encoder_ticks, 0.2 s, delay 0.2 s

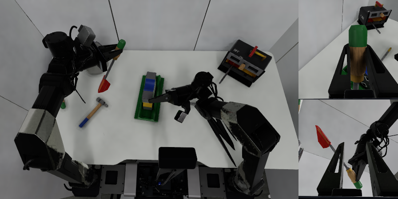R joints 35 117 -61 -60 69 -116, 263 50 211, -26 96 3, -47 -15 87, 33. L joints -4 99 -90 7 -53 7, 403 168 321, 53 -83 -19, -83 -55 9, 23. Camera 8 42 824, 39 3 -92, 3 -100 -2
2451,3375,1356,1367,2833,723,33,1998,3173,1025,2123,1450,2133,23

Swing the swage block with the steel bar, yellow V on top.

2412,3319,1410,1446,2801,768,34,2041,3280,914,2095,1435,2236,0
